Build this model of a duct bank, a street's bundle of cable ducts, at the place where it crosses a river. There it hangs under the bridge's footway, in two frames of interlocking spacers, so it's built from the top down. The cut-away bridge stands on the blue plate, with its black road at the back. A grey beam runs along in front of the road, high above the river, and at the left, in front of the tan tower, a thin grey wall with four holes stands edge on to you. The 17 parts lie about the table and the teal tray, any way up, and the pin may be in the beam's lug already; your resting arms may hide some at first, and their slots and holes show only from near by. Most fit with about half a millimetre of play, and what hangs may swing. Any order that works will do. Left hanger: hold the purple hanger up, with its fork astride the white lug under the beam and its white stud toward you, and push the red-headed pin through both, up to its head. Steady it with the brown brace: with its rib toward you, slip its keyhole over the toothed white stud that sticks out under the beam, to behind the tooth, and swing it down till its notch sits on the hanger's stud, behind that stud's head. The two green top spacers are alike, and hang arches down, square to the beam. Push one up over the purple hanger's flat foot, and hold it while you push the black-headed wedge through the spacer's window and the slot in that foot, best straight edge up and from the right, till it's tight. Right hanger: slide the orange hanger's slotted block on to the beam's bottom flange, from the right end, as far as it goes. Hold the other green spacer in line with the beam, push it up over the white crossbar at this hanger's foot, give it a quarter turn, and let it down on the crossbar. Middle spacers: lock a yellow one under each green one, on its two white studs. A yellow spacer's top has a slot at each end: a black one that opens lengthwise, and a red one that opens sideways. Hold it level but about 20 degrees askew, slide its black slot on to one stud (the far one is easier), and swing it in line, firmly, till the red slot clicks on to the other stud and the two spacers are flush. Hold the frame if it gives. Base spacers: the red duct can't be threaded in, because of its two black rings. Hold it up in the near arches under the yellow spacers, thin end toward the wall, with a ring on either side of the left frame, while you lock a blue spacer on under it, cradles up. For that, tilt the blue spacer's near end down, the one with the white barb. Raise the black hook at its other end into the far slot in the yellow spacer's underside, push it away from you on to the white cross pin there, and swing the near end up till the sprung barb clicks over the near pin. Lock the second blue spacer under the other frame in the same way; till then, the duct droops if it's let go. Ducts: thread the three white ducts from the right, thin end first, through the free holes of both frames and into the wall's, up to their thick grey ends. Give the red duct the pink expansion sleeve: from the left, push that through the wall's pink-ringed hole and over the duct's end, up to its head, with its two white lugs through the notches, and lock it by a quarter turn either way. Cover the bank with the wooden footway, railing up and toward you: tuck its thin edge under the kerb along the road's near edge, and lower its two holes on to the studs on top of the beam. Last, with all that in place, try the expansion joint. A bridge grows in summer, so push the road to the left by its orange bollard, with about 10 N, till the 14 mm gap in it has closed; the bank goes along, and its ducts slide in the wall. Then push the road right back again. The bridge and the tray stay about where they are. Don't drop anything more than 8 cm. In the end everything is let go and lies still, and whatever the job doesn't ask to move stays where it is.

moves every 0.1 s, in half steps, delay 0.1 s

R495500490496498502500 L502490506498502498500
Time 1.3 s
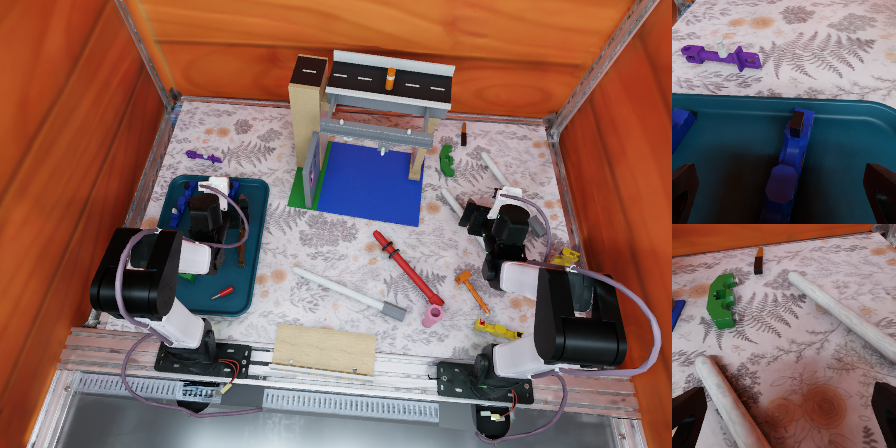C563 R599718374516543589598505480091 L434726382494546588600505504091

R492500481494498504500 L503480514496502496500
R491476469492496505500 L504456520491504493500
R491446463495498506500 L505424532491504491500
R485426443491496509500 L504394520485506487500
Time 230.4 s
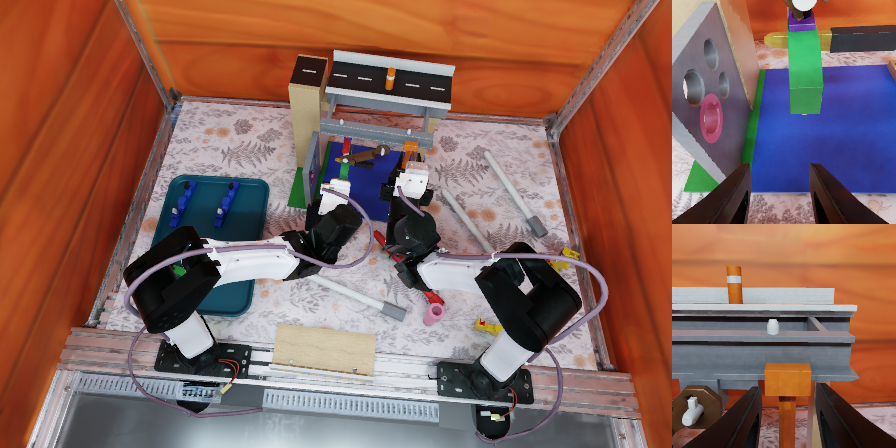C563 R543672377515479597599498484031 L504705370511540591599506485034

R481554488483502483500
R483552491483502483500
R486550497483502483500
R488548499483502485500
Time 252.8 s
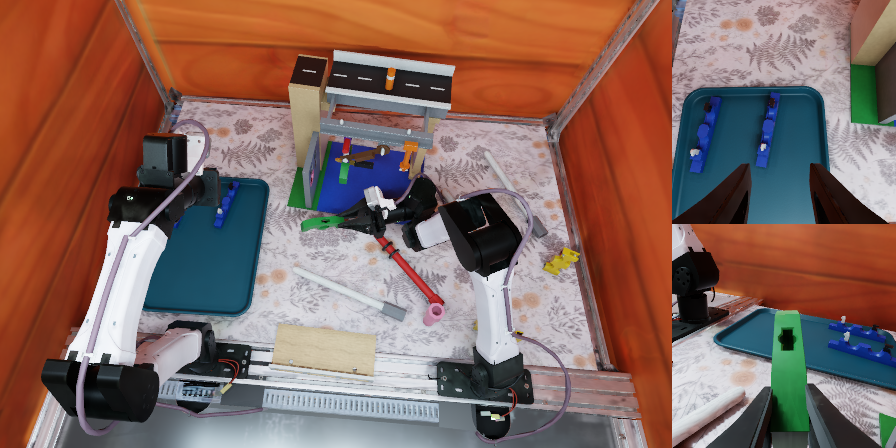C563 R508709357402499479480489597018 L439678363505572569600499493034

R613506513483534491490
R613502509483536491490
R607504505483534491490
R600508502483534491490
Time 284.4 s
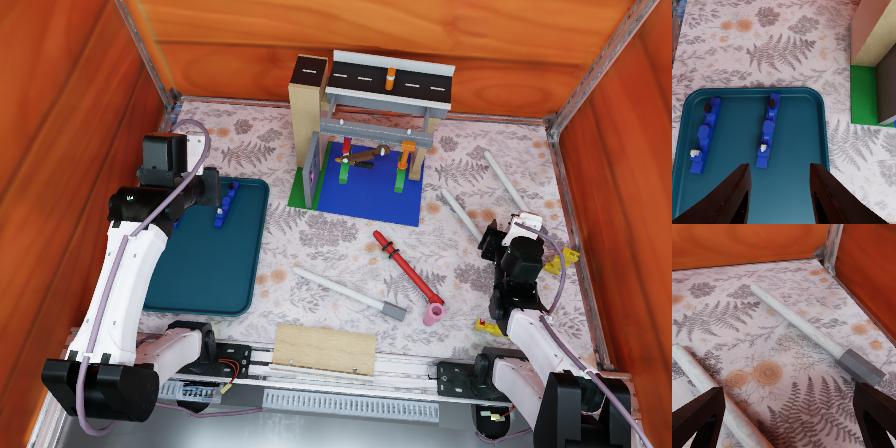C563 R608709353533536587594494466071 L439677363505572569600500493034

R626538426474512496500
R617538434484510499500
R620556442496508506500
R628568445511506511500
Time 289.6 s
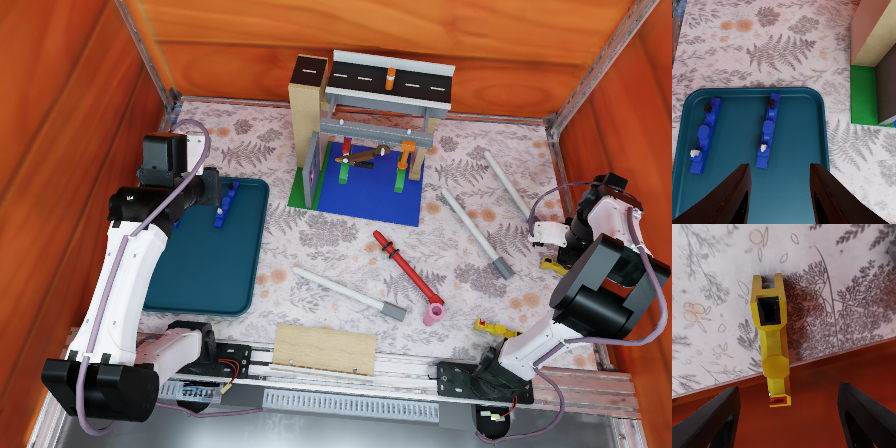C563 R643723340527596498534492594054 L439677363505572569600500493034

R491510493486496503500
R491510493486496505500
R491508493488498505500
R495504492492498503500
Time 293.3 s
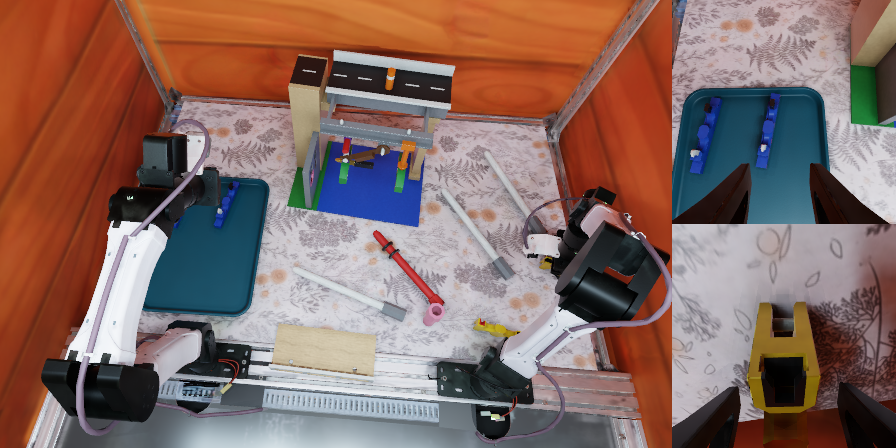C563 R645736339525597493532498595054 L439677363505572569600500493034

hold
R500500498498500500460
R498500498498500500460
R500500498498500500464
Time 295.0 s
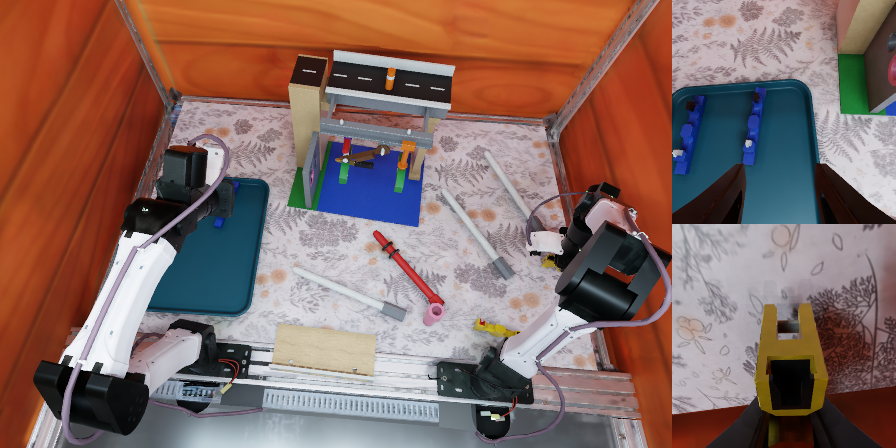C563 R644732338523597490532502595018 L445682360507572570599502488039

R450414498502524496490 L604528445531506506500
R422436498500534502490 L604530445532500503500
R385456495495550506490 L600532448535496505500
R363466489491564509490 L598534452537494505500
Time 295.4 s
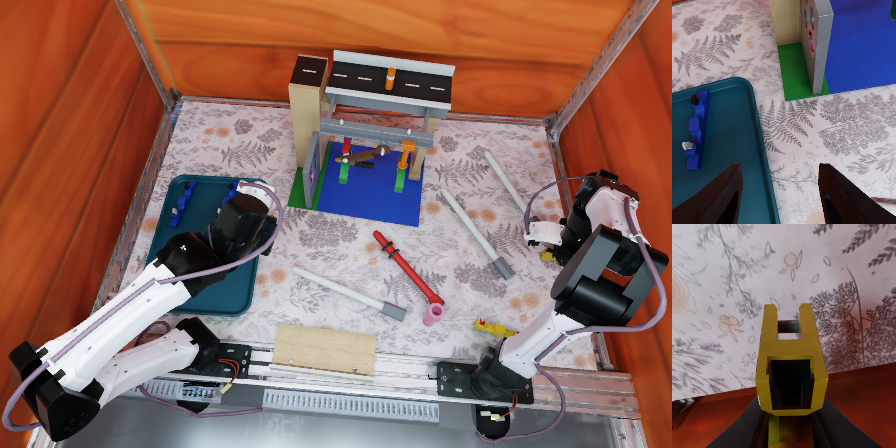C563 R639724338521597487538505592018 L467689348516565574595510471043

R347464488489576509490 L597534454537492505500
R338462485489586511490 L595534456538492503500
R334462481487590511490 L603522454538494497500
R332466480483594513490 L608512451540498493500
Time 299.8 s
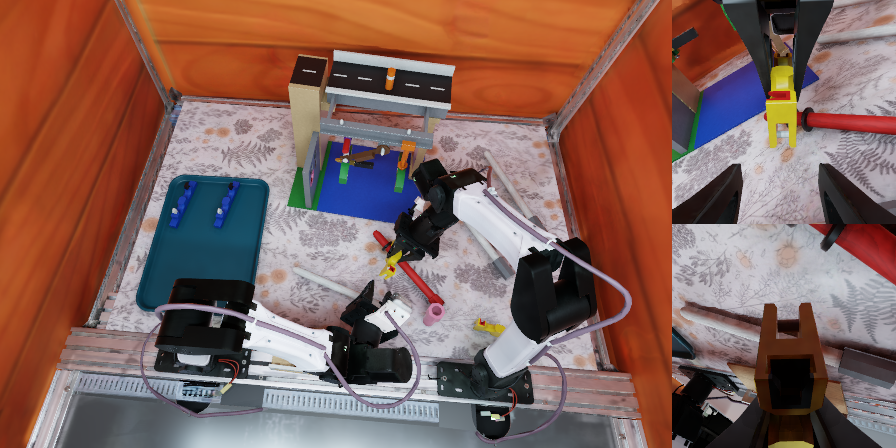C563 R536713334450584478583539459018 L528710317532527591581542460043

L510516519496504498500
L507514517496504498500
L505518516494504498500
L505518516494504498500
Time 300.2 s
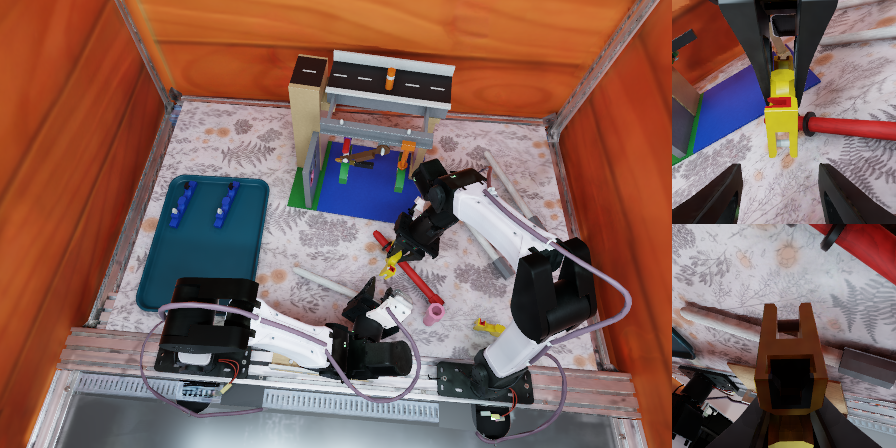C563 R536713334450584478583539459018 L529710319532526591582542460043

L505518516494504498500
L505518514494504498500
L503518514494504498500
L503518514494504500500
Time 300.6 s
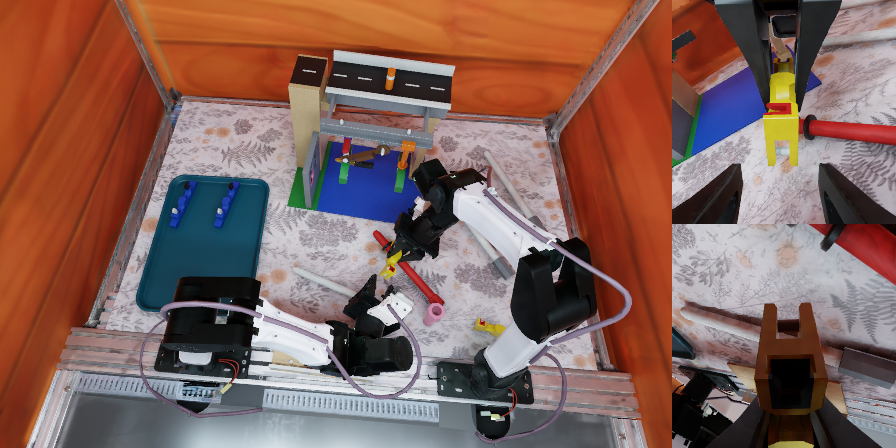C563 R536713334450584478583539459018 L530710321531526591582542460043

L503520514494504500500
L503520514494506500500
L505518514494506498500
L505518514494506498500
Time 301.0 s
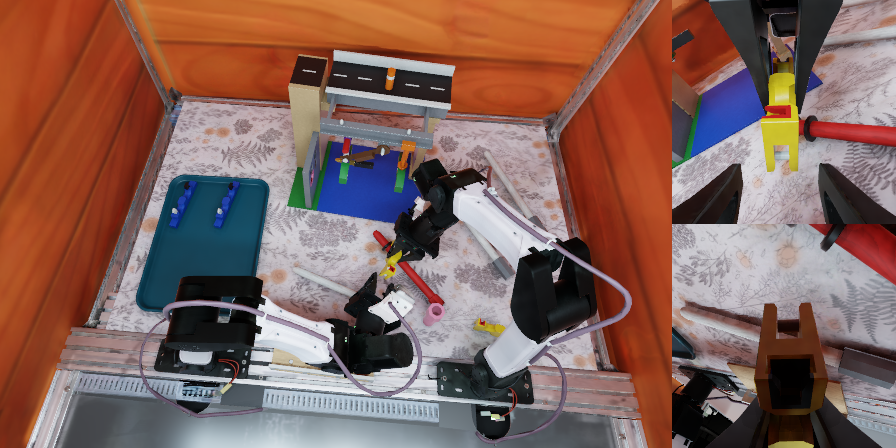C563 R536713334450584478583539459018 L530711322531526591582542460043

L505516514494504498500
L505518514494504498500
L505514516496504496500
L507510515496504494500
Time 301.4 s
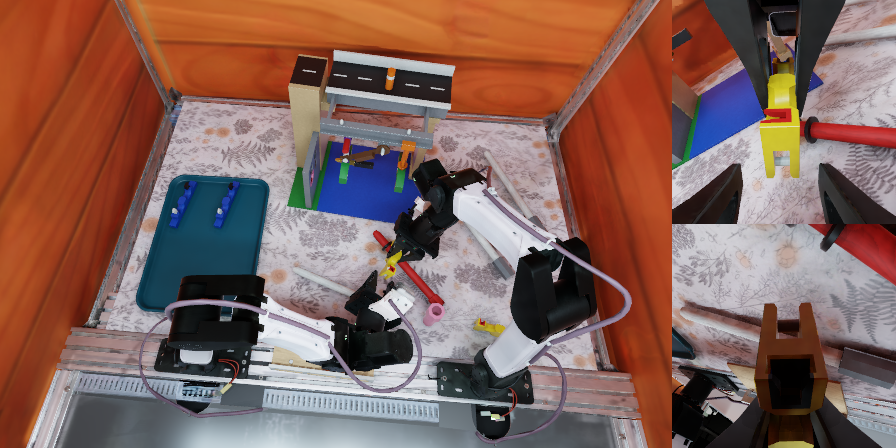C563 R536713334450584478583538459018 L531712324531526591581542460043

L509506515496504494500
L509506515496504494500
L509504513496504494500
L511502513496502494500
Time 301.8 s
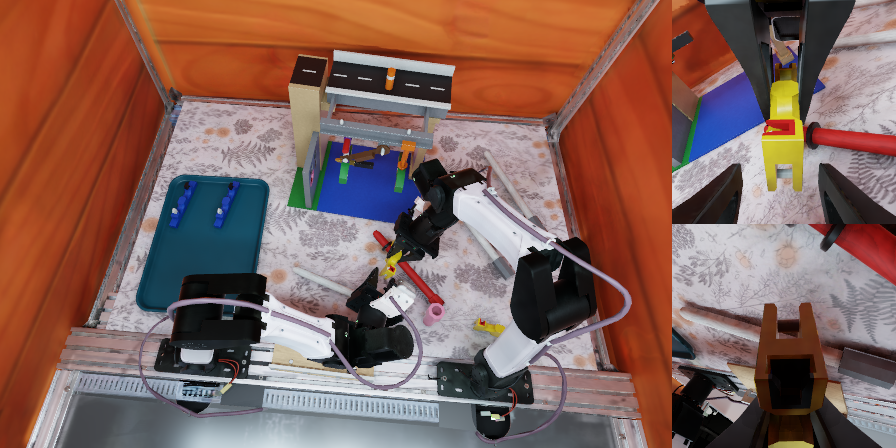C563 R536713334450584478583538459018 L531711325531525592582542461043

L509502509496504494500
L511502507496504494500
L511500507496504494500
L509502507496504494500
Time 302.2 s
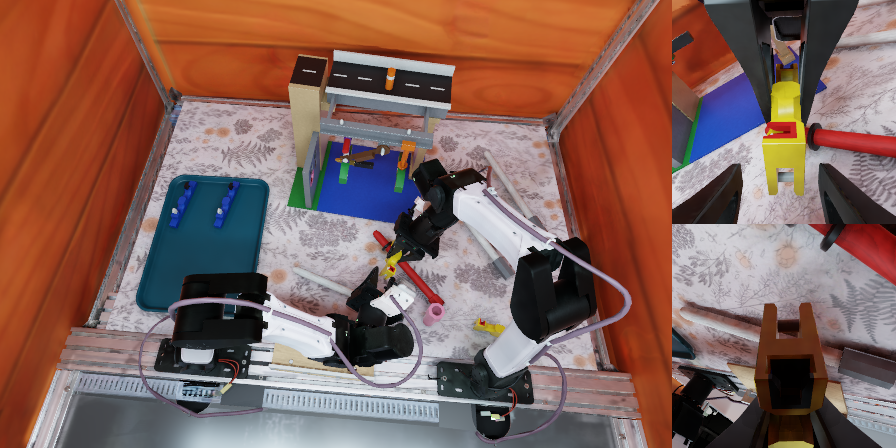C563 R536713334450584478583538459018 L531711326530525592582542461043

L509502507496504494500
L509502507496504494500
L508502505496504494500
L506502502
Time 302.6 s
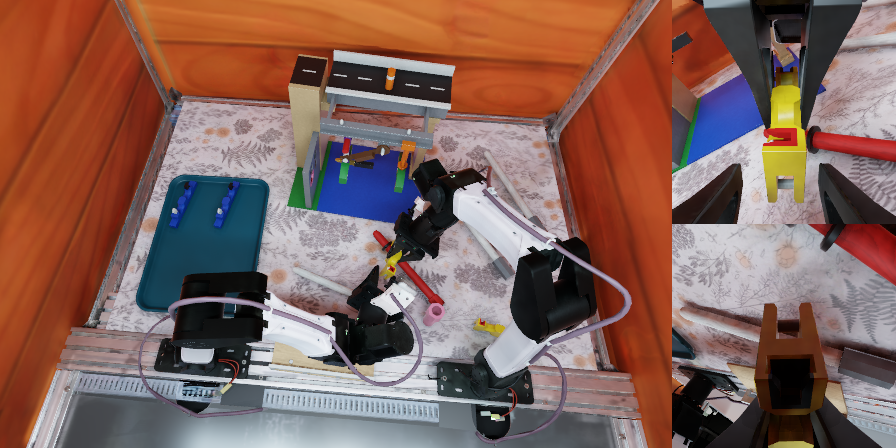C563 R536713334450584478583538459018 L532711326531525592582541461043

L504504500
hold
L498504500
L496504500
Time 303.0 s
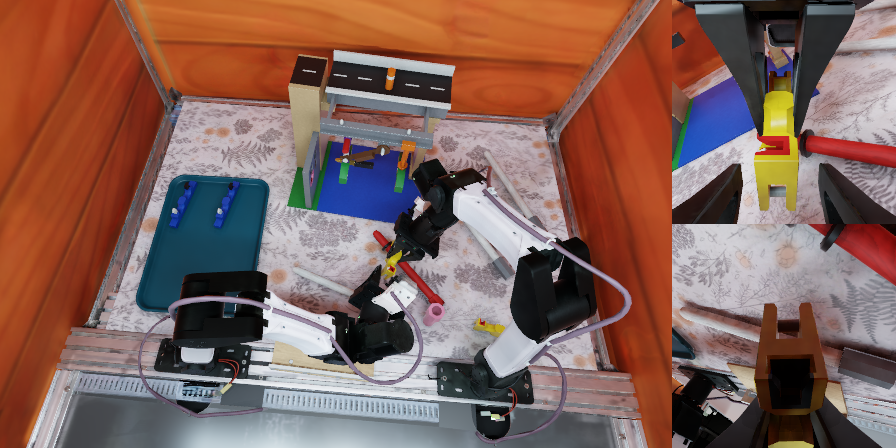C563 R536713334450584478583538459018 L533711326533526591583538459043

L494504500
L494504500
L496504500
hold
hold
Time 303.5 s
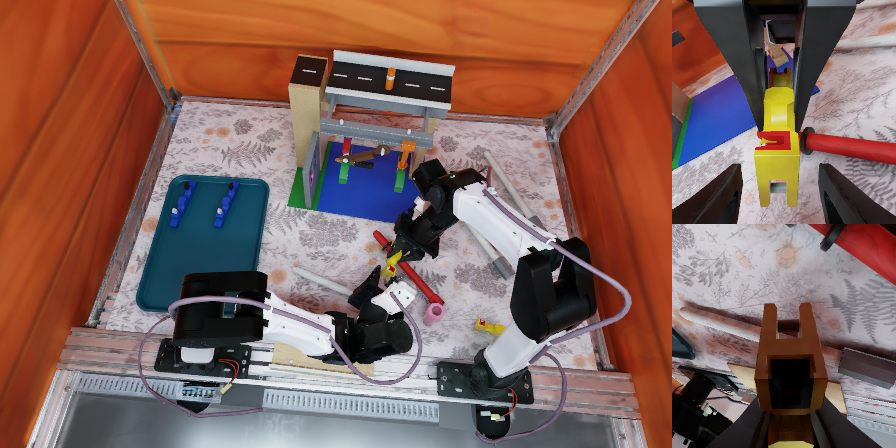C563 R536713334450584478583538459018 L533712326533526591582539459043

hold
L498500500500498500460
L498500500500498500460
L498500500500498500478
L500500500500500500483
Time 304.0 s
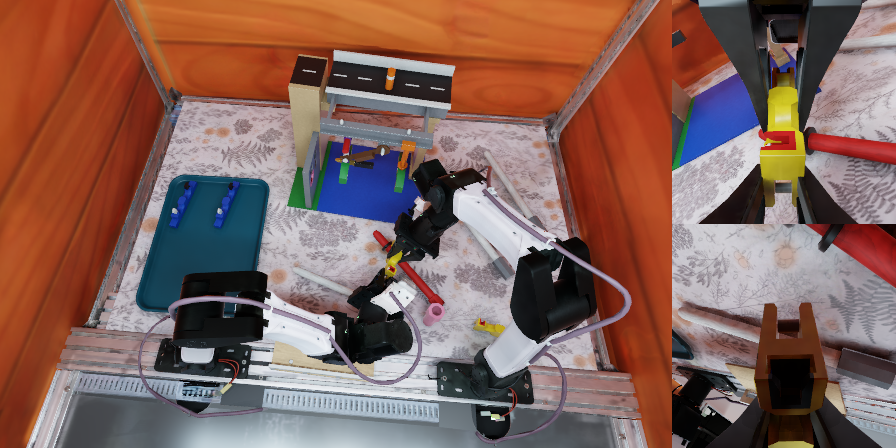C563 R536713334451584478583538459018 L533712327533526591583539459018

L500500500500500500483
L500500500500500500483
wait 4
R502498522508504499490
R507496542516506497490
R507496542516506497524
R505496542516506497524
R503494538516506499520
R501492534512506499500
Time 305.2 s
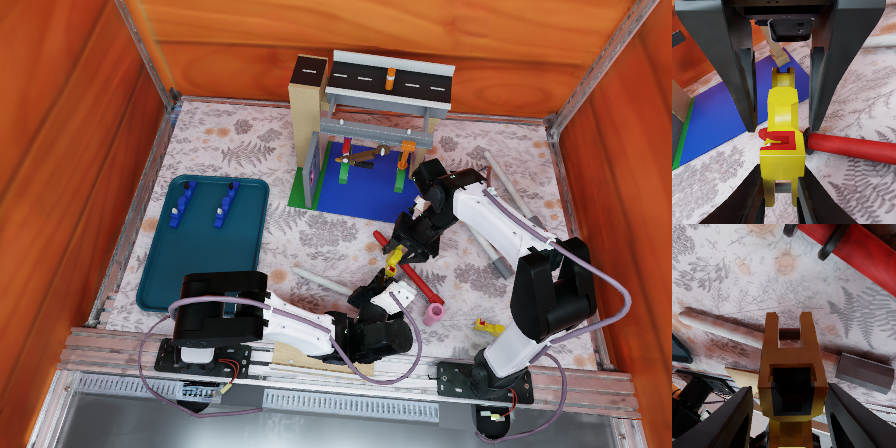C563 R536713335451585480583538460041 L533712327533526591583539459018

R502492530512504499500
R502492528510504499500
R512480521506502500500
R519470512502502498500
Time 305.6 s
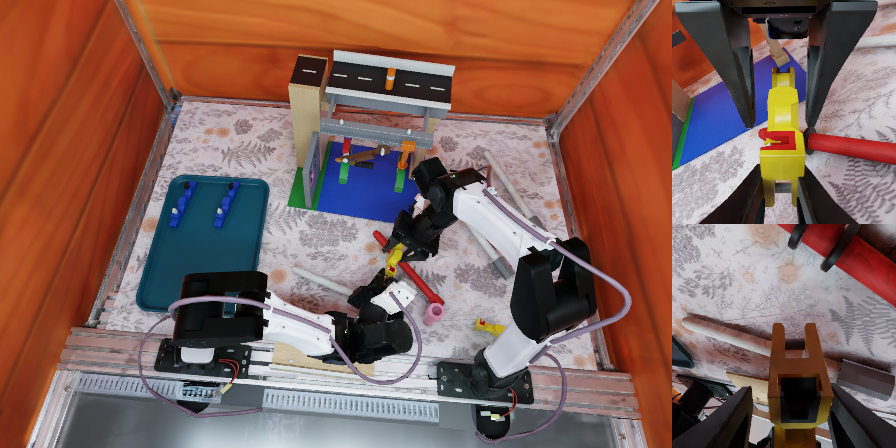C563 R537713337452586483583539460041 L533712327533526591583539459018

R533460507496500498500 L502492506502496496490
R540458499490498495500 L503482514503492490490
R552448498500494494500 L499484536503484484490
R560444497513492491500 L495484559502476476490
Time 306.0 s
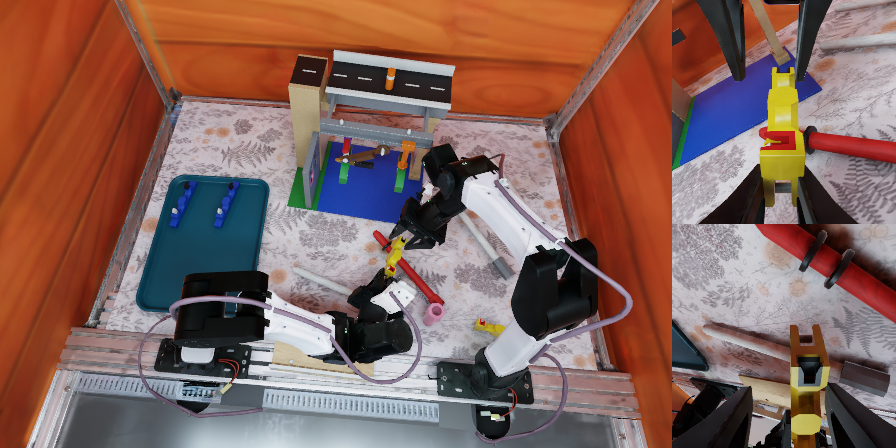C563 R539708342451586487582540459041 L532712327532526591583539459018

R575454504533488485500 L485484591503464462490
R586458515553484482500 L479480614504456448490
R578458516555484482500 L470478621507454441490
R565472513549484484500 L466474619509454439490
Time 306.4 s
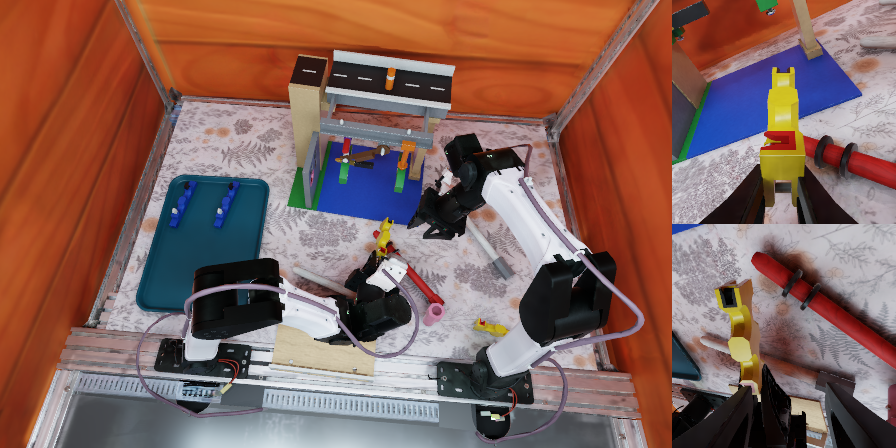C563 R551701346456590499585541466041 L528716342519525595591531474018

R541490509531486487500 L467470611514458445490
R522502504519490492500 L471468609518460450490
R512502501512492495500 L471464615523462458490
R508500495510494497500 L468462623525460464490
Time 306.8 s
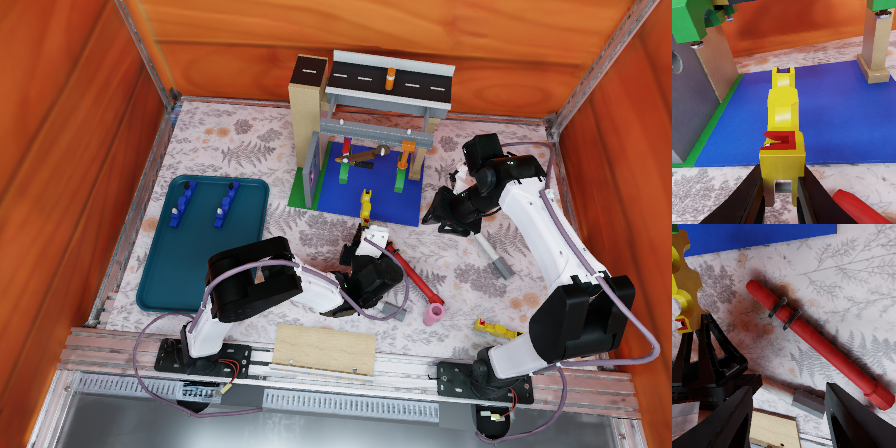C563 R556698348461592510588540475041 L521717360502520598599515495018

R502494494508494501500 L472462601524468472490
R497494492506496504500 L480462574520476478490
R495492492504498504500 L493464535515486485490
R496492494 L503466514511492489490
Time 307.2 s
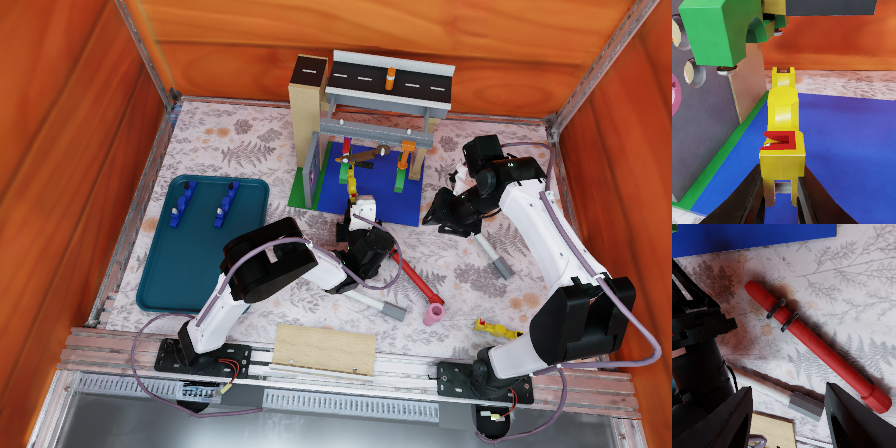C563 R557699348461592511589540477041 L515717376489513598599505510018

R497494492 L506468505509496491490
R497494492 L504472504507496491490
R497494492 L504476504507496493490
R497494492 L504476504507496493490
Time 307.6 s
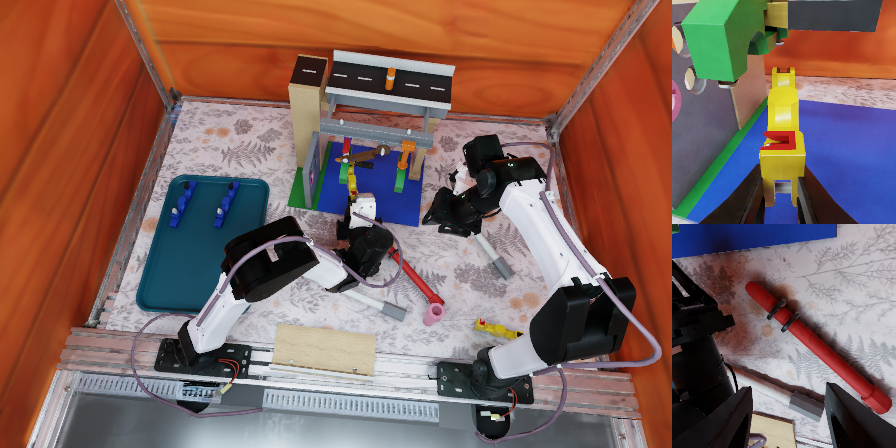C563 R557699348461592511589540477041 L516716377488511599599503512018

R496494494 L504478504505496494490
R496496498 L504486502504498496490
R496498498 L502496500
R496500498
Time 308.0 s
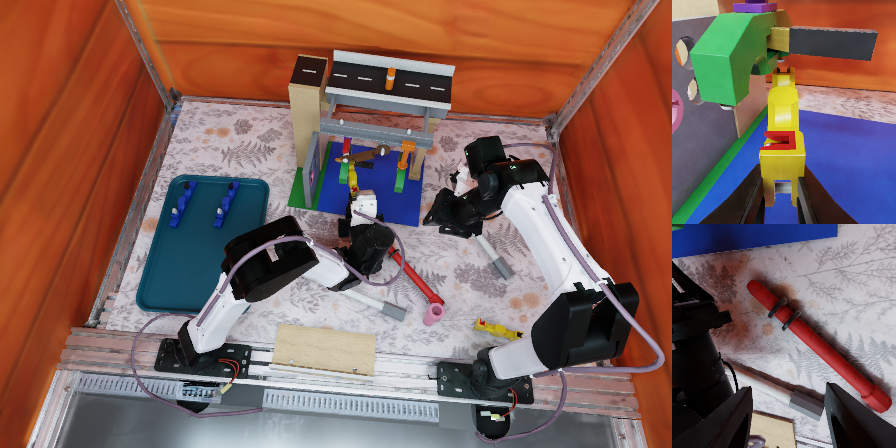C563 R557698347461591512588541478041 L516713377487509599599500513018

hold
hold
hold
hold
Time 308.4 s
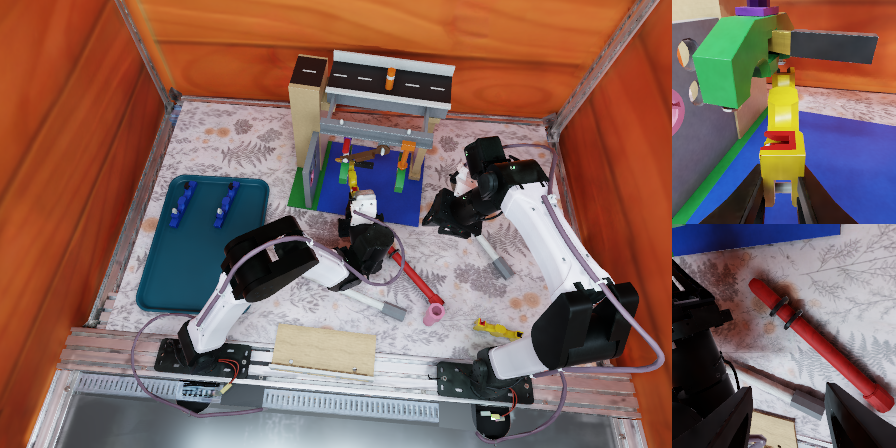C563 R556698347460591512588542478041 L516713378486509599599499514018

hold
L500500500504498502490
L498498504510494503490
L498498506510496503490
L499492508508498501490
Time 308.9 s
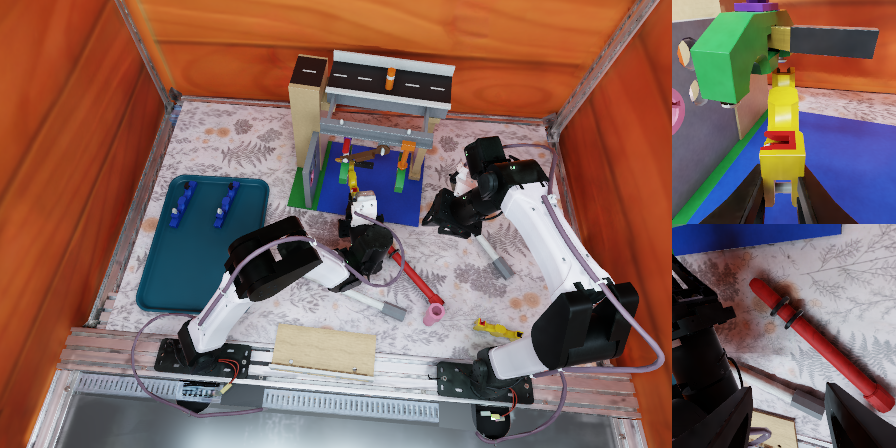C563 R556698347460591512588542478041 L516714378485507599599501515018

L500484506506500498490
L500484506504500496490
L498490506
L498492504
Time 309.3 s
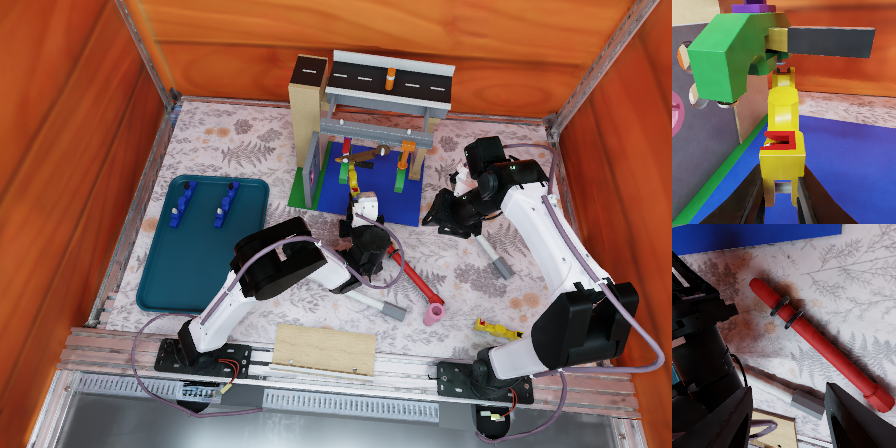C563 R556698347460591512588542478041 L516714378485504599599501515018

L498492504
L498492504
L498492504
L498492504
L498494504
L500494502
L502494502
L502494500
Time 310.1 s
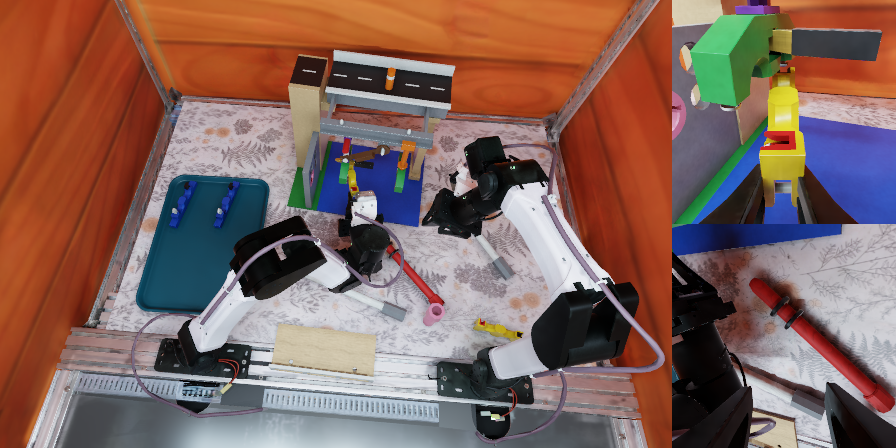C563 R556698347460591512588542478041 L516713379485504599599501515018

L502494500
L502496500
L502496500
L502496500
L500496500
L500496500
L500496500
L500496500
L500496500
L500496500
L500496500
hold
L500496500
L500496500
L500494500
L500496500
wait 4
L500500500500498500490
L498498500
hold
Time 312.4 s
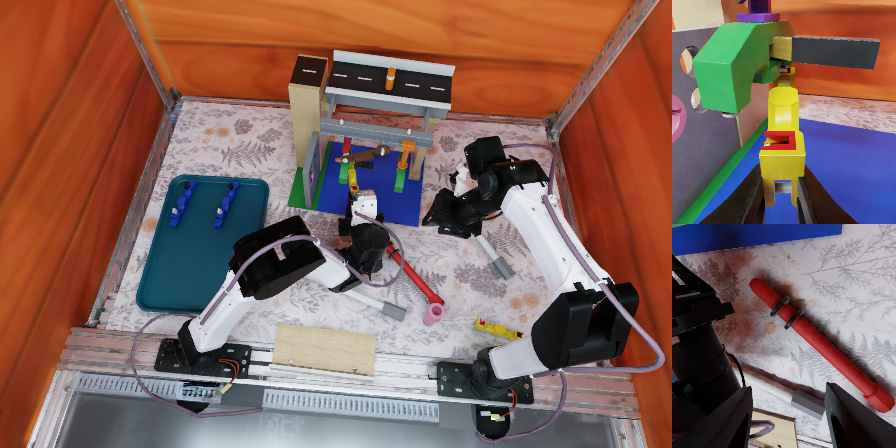C563 R556698347460591512588542478041 L516712379485504599599500515018

L498498500
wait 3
L498498500
L500498500
hold
L500498502
hold
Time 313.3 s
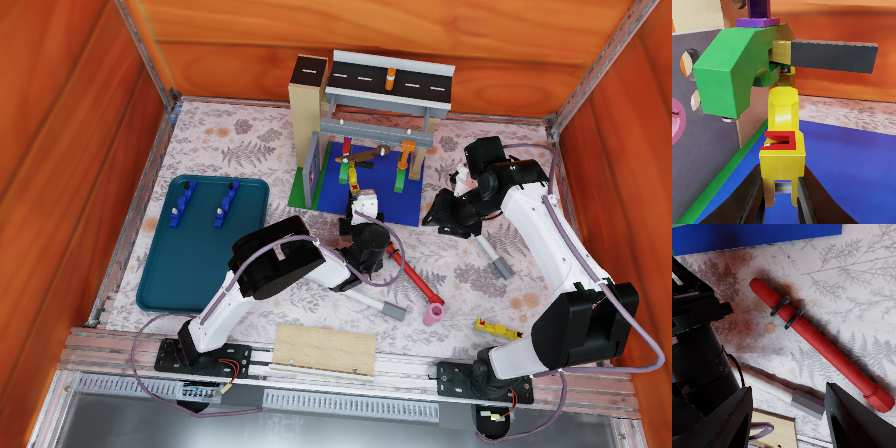C563 R556698347460591512588542478041 L516712379485504599599500515018

hold
L500498504
hold
hold
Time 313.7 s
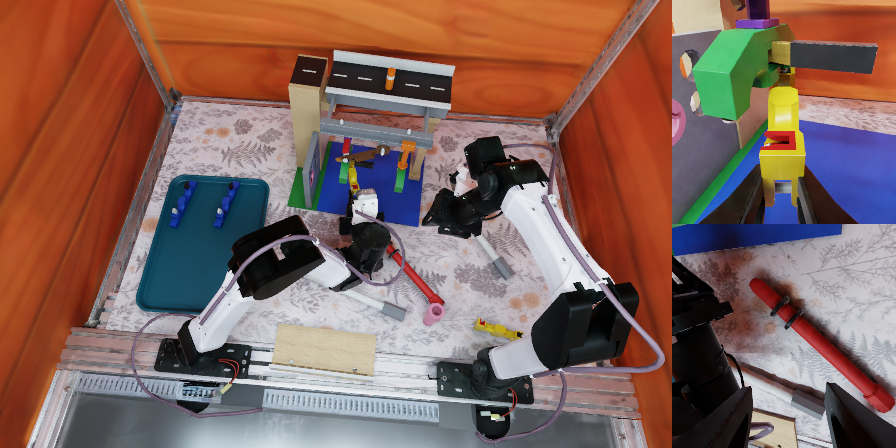C563 R556698347460591512588542478041 L516712379484504599599501516018

hold
L500500502
L500500504
L498500504
L498500504
hold
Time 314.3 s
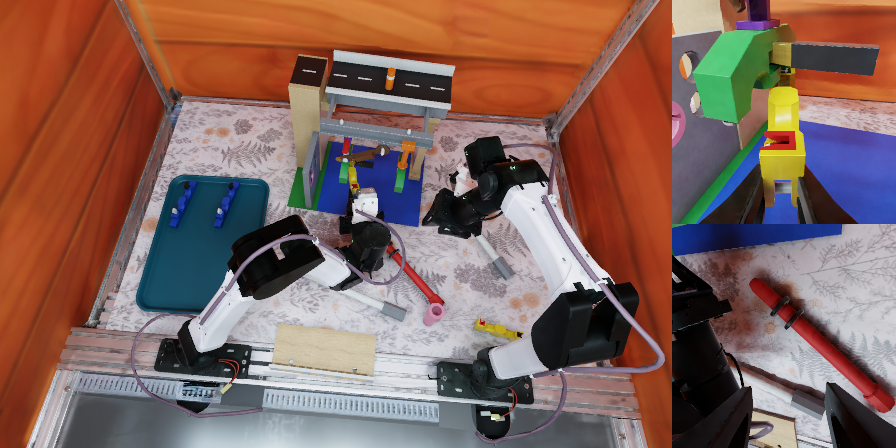C563 R556698347460591512588542478041 L516712379484504599599501516018

L502500502
L502500502
hold
L502500504
hold
L500498504
L500500504
L500500504
L500500504
L500500506
L500500506
L500500504
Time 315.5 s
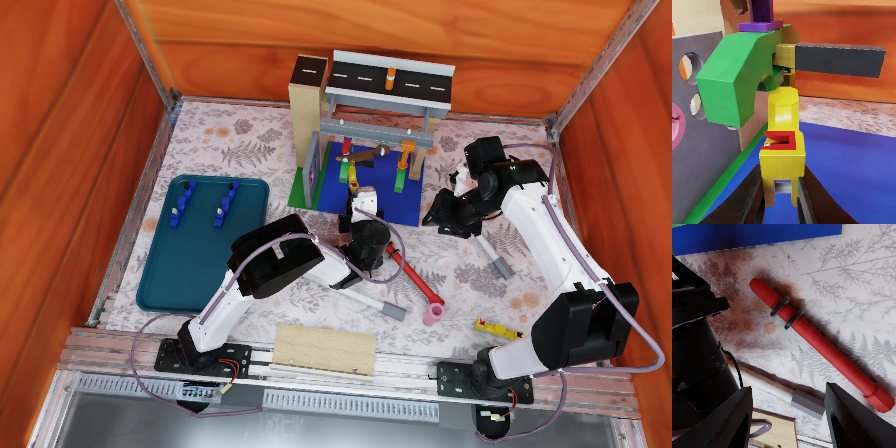C563 R556698347460591512588542478041 L515711380484504599599501516018

L498500506
L498500506
L498500506
L498500504
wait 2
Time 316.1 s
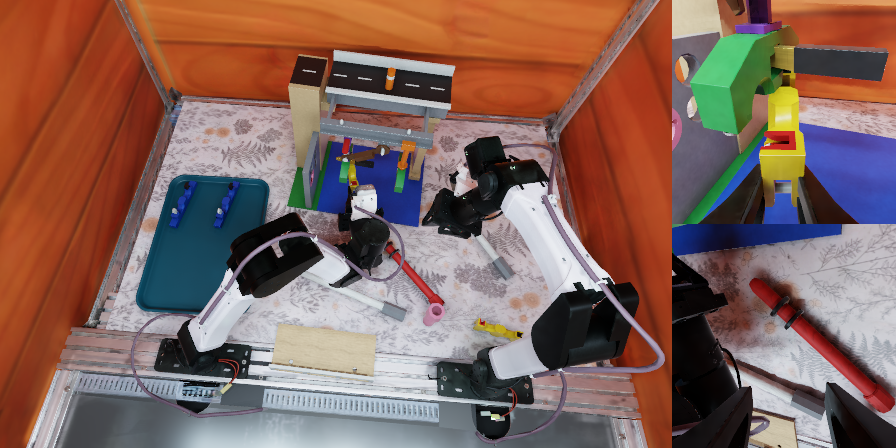C563 R556698347460591512588542478041 L515711381484504599599501516018

L498500502
L498498504498500500490
L499498508496500500490
L497496510492500501490
L495496508492500501490
L496496504492500501490
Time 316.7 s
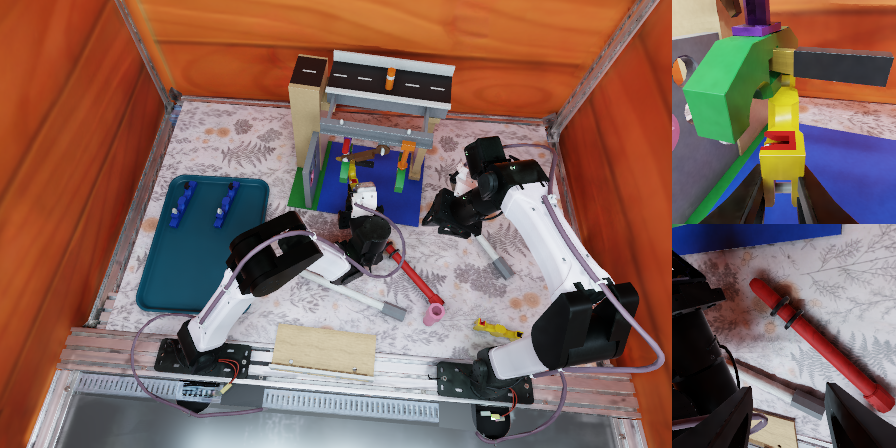C563 R556698347460591512588542478041 L515711383483505598599501517018

L496498500492502501490
L498498498494502500490
hold
hold
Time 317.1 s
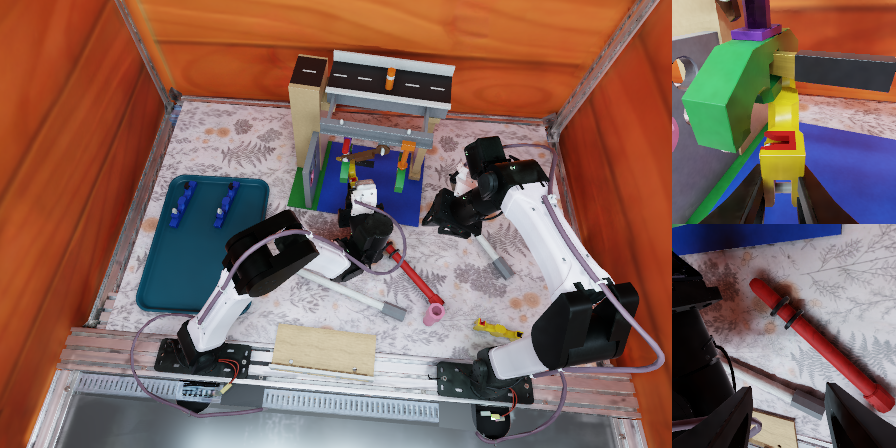C563 R556698347460591512588542478041 L515711383483507598599501517018

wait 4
L492500497496506504490
L485502493496510504490
L483500493494518504490
L481498491494522504490
